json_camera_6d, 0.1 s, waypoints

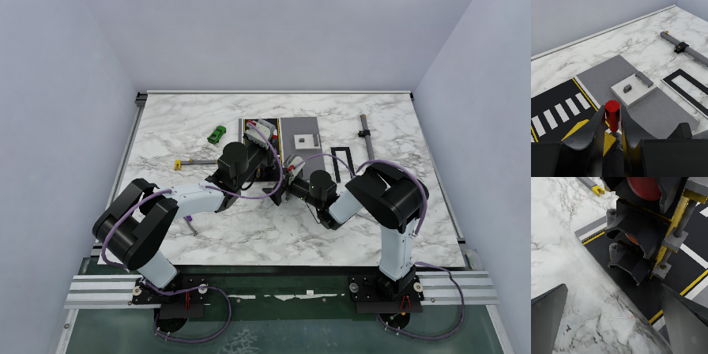R 25 10 909, -79 -43 42, 59 -70 39, 85. L 24 -113 813, 56 -72 42, 83 48 -28, 13. Camera 840, 0 -49 -87
{"right": {"position": [0.025, 0.010, 0.909], "rotation": [-0.129, -0.563, -0.816, 0.593, -0.703, 0.392], "gripper": 0.085}, "left": {"position": [0.024, -0.113, 0.813], "rotation": [0.001, -0.504, -0.864, 0.829, 0.483, -0.281], "gripper": 0.013}}

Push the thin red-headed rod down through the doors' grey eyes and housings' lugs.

{"right": {"position": [0.022, 0.008, 0.908], "rotation": [-0.128, -0.544, -0.830, 0.582, -0.718, 0.381], "gripper": 0.086}, "left": {"position": [0.026, -0.116, 0.807], "rotation": [-0.010, -0.497, -0.868, 0.822, 0.490, -0.290], "gripper": 0.000}}
